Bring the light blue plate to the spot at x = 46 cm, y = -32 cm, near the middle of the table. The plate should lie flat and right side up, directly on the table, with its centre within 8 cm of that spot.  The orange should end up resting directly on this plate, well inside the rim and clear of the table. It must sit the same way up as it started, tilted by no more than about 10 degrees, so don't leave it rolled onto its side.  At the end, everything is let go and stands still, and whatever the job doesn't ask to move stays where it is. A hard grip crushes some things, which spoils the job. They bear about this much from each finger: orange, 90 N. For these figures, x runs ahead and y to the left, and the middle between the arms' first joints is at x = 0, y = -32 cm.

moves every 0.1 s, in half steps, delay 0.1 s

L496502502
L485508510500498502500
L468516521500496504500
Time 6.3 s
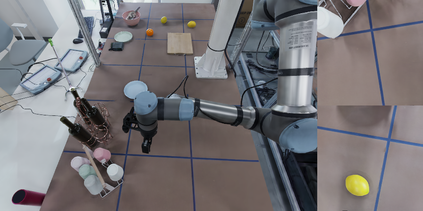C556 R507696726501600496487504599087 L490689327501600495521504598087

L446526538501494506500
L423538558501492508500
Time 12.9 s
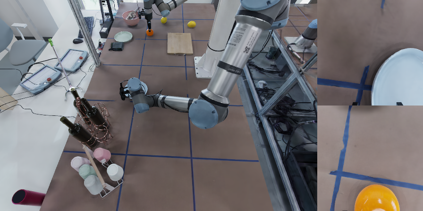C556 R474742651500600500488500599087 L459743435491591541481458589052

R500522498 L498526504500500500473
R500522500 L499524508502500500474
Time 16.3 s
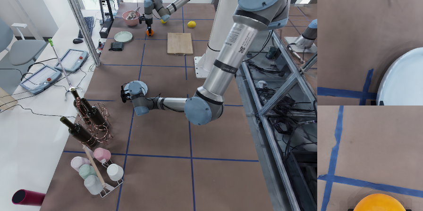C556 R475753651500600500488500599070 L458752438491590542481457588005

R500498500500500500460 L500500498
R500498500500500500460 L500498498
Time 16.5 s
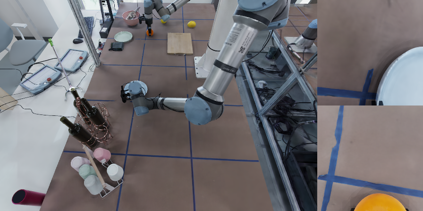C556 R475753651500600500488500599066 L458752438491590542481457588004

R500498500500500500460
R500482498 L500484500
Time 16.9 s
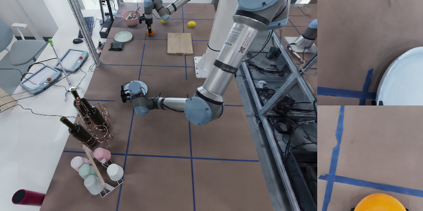C556 R475753651500600500488500599066 L459752438491591541481458588004

R505414473 L508420517
R508404457 L515410533
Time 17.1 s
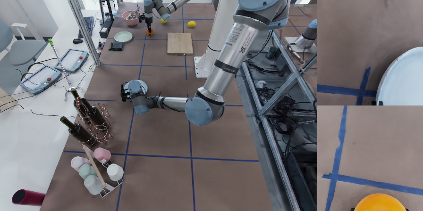C556 R475750650500600500488500599066 L459749438491591541481458588004

R510400443 L521406544
R509424453 L518428538
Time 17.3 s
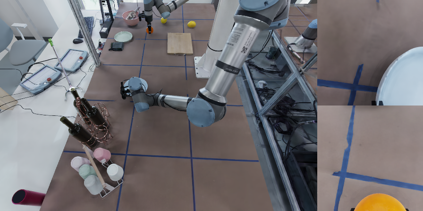C556 R475744648500600500488500599066 L460744440491591541481458588004

R507448465 L513450527
R504470478 L508472515
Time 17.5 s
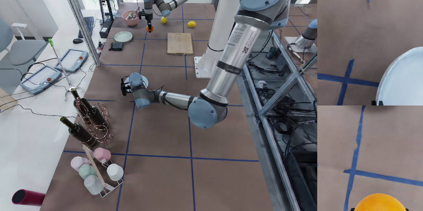C556 R476739645500600500488500599066 L461739443491591541481458588004

R501484488 L503484508
R499494494 L500494502
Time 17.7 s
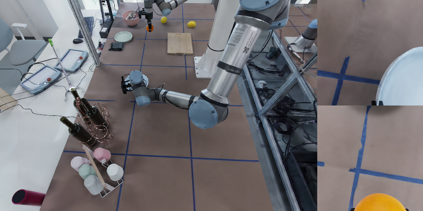C556 R476736643500600500488500599066 L461737444491591541481458588004

hold
R498504502 L498504496
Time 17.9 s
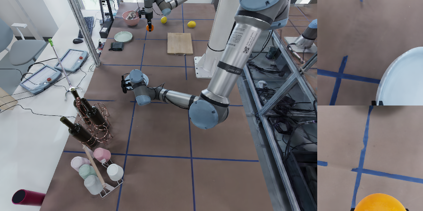C556 R476735642500600500488500599066 L462736445491591542481457588004

R498506504 L498504496
R498506504 L498506496
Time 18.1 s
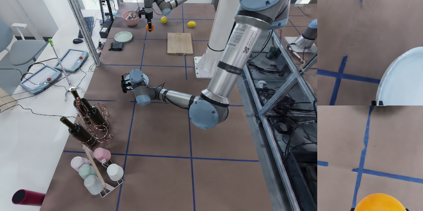C556 R476735642500600500488500599066 L462735445491590542481457588004

R499506506 L498504498
R500504504 L500504500
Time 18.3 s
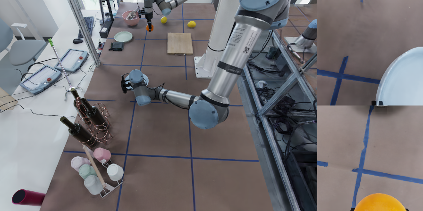C556 R476735642500600500488500599066 L461736444491591542481457588004

L500500502
L500500502
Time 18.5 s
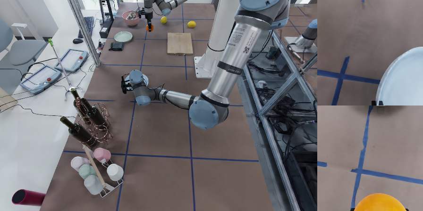C556 R476736643500600500488500599066 L461736444491591541481458588004

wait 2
L510506541498506498496
L542526640498522498496
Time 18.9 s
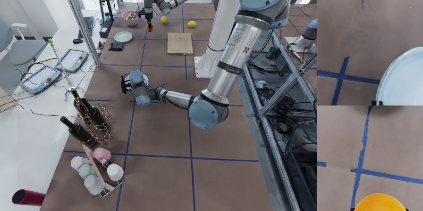C556 R476736643500600500488500599066 L461736444491590542481457588004

L593546764498540498496
L589540746498538500496
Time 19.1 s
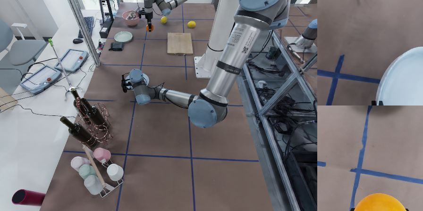C556 R476736643500600500488500599066 L463737450492591541483458589004

L574530695500530500496
L615532744500538500496
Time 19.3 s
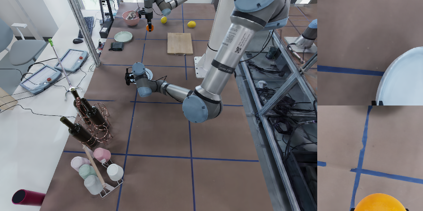C556 R476736643500600500488500599066 L468740466496591541491458591004

L593524686500528500496
L633524740500538500496
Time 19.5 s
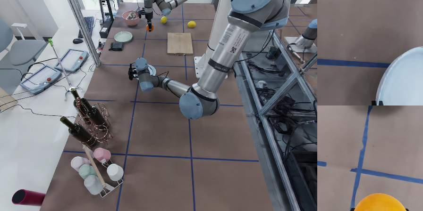C556 R476736643500600500488500599066 L473742478499591542497458591004

L607516684500528500496
L606512670502528500496
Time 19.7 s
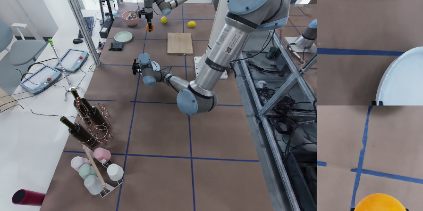C556 R476736643500600500488500599066 L480743491502591542503458591004

L576506615502518500496
L552504573502512500496
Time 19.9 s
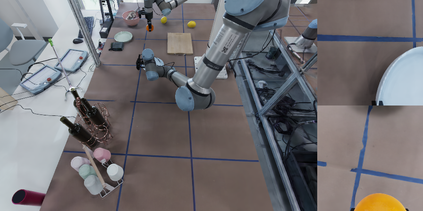C556 R476736643500600500488500599066 L486744502504591542509458590004

L530502541500506500496
L516500520
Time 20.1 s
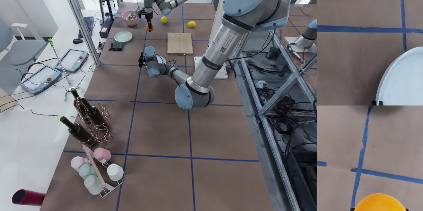C556 R476736643500600500488500599066 L490745507505591542511458590004

L509500511
L505500506
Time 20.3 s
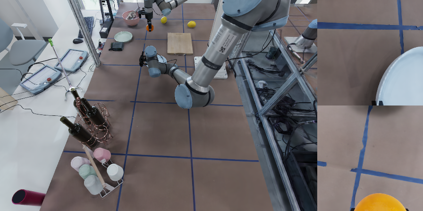C556 R476736643500600500488500599066 L491745509506591542512458590004

L502500504
hold
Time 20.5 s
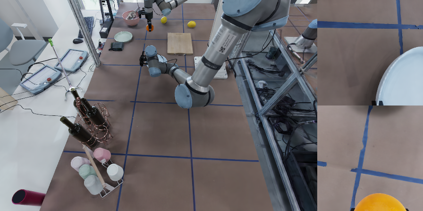C556 R476736643500600500488500599066 L491745509506591541512458590004

hold
hold
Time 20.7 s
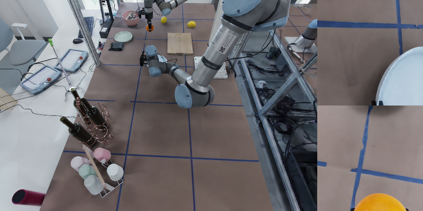C556 R476736643500600500488500599066 L491745509506591541512458590004

hold
L500504498
L500510498
L500514498
L500518498
L500518498
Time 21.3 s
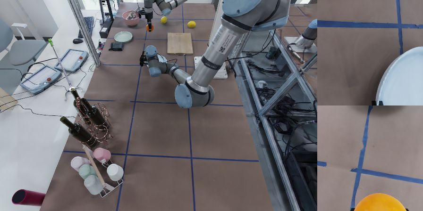C556 R476736643500600500488500599066 L491745509506591541512458590004

L500518500
L500518500
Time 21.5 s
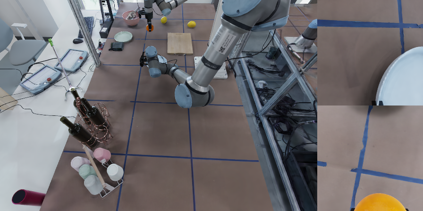C556 R476736643500600500488500599066 L491746509506591541512458590004

L500516500
L500514500
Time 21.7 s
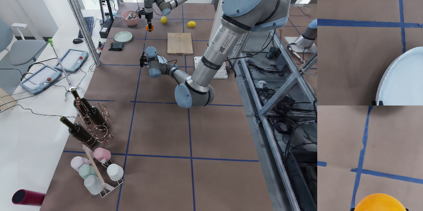C556 R476736643500600500488500599066 L491747509506591541512458590004

L500512498
L500512498
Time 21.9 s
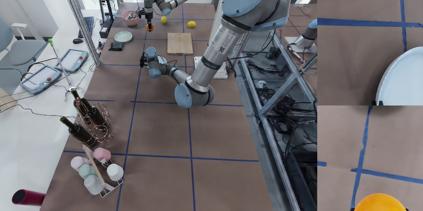C556 R476736643500600500488500599066 L491748509506591541512458590004

L500512498
L500510498
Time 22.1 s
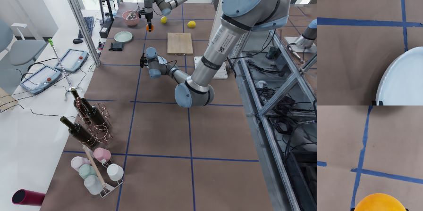C556 R476736643500600500488500599066 L491749509506591541512458590004

L500508500
L500508500
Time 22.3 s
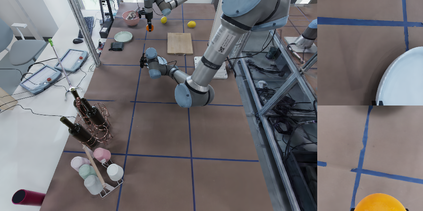C556 R476736643500600500488500599066 L491749509506591541512458590004

L500508500
L500510500
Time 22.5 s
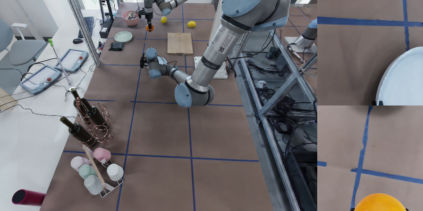C556 R476736643500600500488500599066 L491750509506591541512458590004

L500510498
L500510498
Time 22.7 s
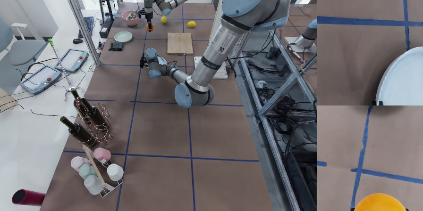C556 R476736643500600500488500599066 L492750509506591541512458590004

L500510498
L500510500
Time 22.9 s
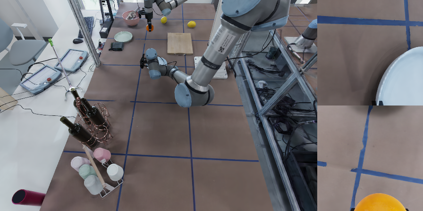C556 R476736643500600500488500599066 L492750509506591541512458590004

L500508500
L500506500
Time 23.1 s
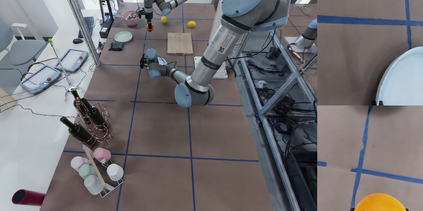C556 R476736643500600500488500599066 L492751509506591541512458590004

L500504500
hold
